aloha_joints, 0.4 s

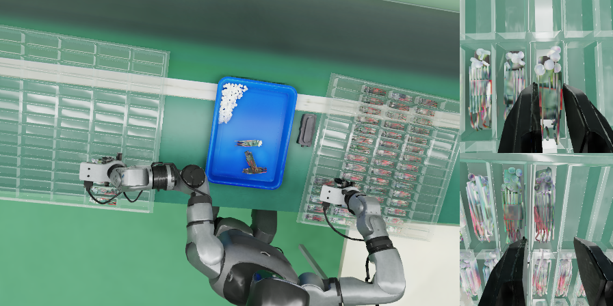R joints -105 -76 126 -7 30 7 42, 259 -215 57, 4 9 -100, 97 25 6, 38. L joints -61 34 100 -3 75 73 -19, 61 477 42, -12 54 -83, 97 24 1, 19. Camera 341 302 991, -12 -17 -98, 39 -91 11
[-1.072, 0.599, 1.740, -0.048, 1.303, 1.281, -0.326, 0.24, -1.833, -1.320, 2.193, -0.129, 0.519, 0.130, 0.731, 0.47]

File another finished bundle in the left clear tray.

[-1.056, 0.599, 1.687, -0.057, 1.315, 1.275, -0.339, 0.00, -1.833, -1.320, 2.193, -0.129, 0.519, 0.130, 0.731, 0.48]
